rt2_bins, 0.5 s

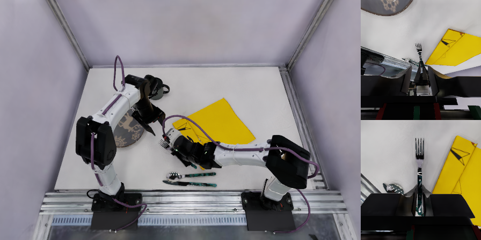R 182 41 53, 44 48 -76, 77 -63 5, 12. L 272 139 141, -8 -13 -99, 69 -72 4, 49. Camera -169 26 956, 51 2 -86, 0 -100 -2

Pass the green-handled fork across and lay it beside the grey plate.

0 131 126 124 123 131 123 255 124 118 120 128 129 129 114
